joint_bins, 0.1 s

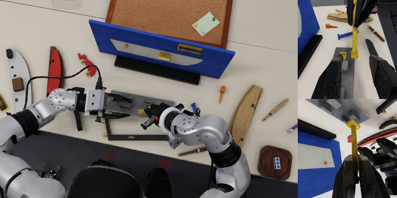R joints -54 -39 17 -20 -78 -85 29, 271 -13 139, 33 62 -72, -80 59 14, 7. L joints -50 67 -70 2 -58 -21 -42, 268 43 112, 13 -95 -27, -99 -12 -7, 33. Camera 82 -54 940, 26 5 -96, 20 -98 0

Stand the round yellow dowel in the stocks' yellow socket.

122 129 135 138 125 125 131 0 122 122 127 137 127 137 129 231
